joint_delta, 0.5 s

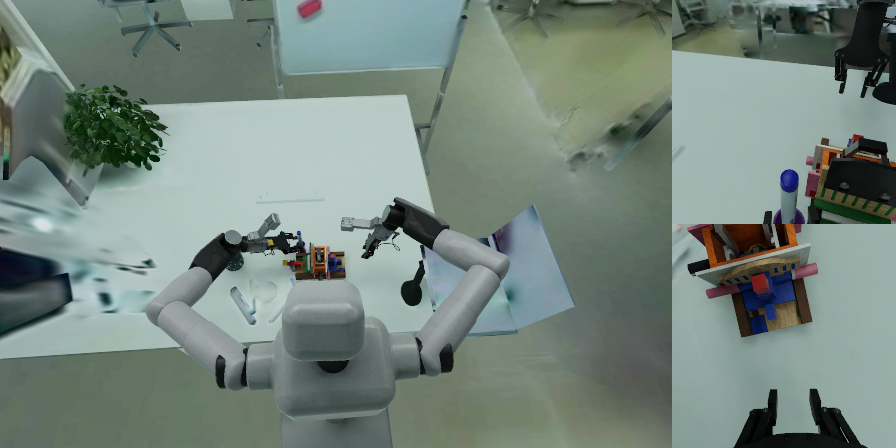R joints 88 47 -105 -88 45 43 48, 448 -144 109, 2 30 -95, 97 -25 -6, 31. L joints -65 48 95 -71 -59 -6 -42, 511 108 93, 25 -82 -51, -95 -30 0, 37. Camera -170 4 1345, 51 -3 -86, -6 -100 0

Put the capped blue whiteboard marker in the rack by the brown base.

R500500500500500500500501 L478583495454495501456501
